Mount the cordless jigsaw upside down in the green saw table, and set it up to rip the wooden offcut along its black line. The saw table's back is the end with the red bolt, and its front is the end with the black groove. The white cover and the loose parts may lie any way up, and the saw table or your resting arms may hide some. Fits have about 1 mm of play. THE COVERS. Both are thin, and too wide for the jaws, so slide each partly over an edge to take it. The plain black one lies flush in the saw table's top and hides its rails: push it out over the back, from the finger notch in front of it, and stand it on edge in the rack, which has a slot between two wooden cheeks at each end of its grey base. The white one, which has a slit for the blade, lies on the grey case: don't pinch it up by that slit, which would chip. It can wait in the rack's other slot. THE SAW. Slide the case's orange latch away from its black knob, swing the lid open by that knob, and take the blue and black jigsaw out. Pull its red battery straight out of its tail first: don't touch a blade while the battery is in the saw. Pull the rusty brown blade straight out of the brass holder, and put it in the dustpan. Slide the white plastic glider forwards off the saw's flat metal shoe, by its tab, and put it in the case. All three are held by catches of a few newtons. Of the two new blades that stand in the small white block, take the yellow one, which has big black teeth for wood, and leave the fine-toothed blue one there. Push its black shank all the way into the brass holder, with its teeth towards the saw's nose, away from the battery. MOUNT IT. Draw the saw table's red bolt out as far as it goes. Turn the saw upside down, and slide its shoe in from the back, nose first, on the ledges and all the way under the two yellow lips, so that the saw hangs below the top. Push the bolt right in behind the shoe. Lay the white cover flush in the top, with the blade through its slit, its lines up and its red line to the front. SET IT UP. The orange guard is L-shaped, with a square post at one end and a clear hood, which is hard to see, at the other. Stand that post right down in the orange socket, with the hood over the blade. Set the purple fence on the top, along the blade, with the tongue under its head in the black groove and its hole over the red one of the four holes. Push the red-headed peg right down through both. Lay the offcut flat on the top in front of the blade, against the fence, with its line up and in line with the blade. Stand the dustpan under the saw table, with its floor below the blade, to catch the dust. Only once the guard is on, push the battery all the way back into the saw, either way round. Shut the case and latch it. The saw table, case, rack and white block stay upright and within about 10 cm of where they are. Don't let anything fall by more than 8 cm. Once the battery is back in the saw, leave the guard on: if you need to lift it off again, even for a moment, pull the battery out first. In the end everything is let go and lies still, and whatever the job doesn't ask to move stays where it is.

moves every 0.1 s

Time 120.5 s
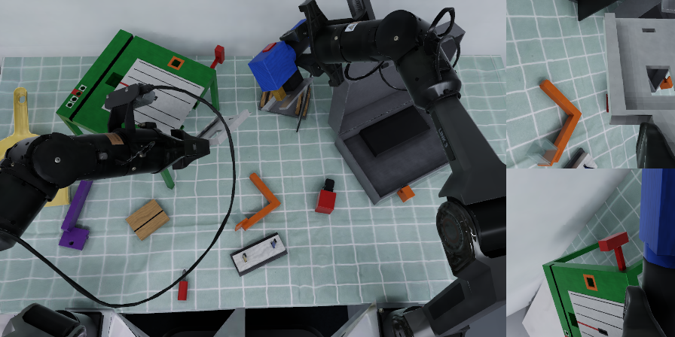C567 R519647368441567546545574450038 L483645318567564538574435480026

R582482484513503477490 L499480489503505505490
R582483480512503476490 L515472503505510510490
R580486474510504475490 L534466522509513515490
R579487470509504475490 L547469533511514517490
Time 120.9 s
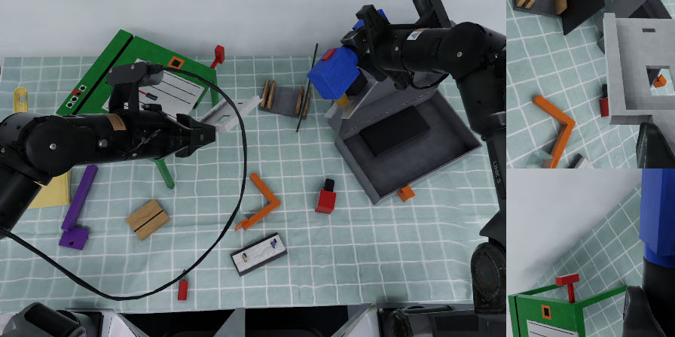C567 R547639362461571559562567460038 L488632320565566538576444466026

R577489465507504474490 L557480536514513518490
R576491461506504473490 L562490536516512518490
R573493456505504472490 L566505531518512517490
R571495452504505471490 L568516528519513516490
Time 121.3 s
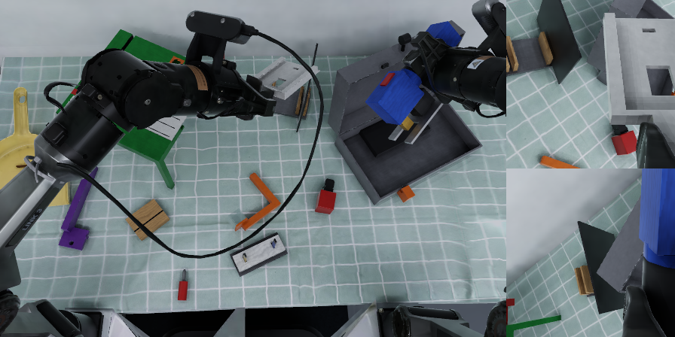C567 R570634349483573566576553462038 L509628332559569541577467445026

R567497448501505470490 L570527520520515514490
R565498444500505470490 L571530516521516512490
R561500440497506469490 L572532508522518511490
R558502436495506469490 L573532502523518510490
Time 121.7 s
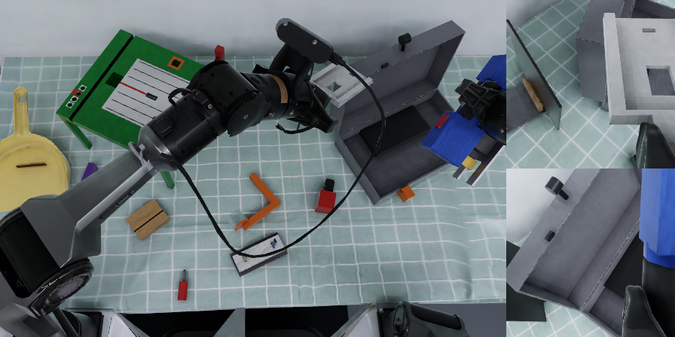C567 R589631330509573568586529458038 L532638337558568544568490427026

R552504434493507470490 L573534494523519509490
R549506433492508470490 L572535489522519509490
R540515451492506477490 L567541489520517507490
R534523468493504484490 L563546491518515506490
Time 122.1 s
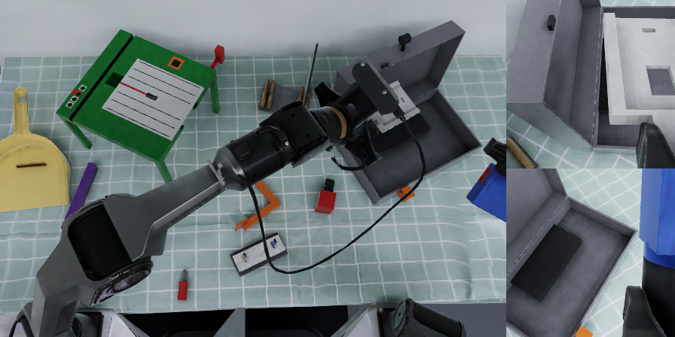C567 R602634311533571562586504450038 L554652335562564546551512415026

R523519486496502490490 L553556499513510504490
R514510497498500493490 L545562506509506503490
R508501502500499495490 L533567512505503501490
R507499502501500496490 L526570515
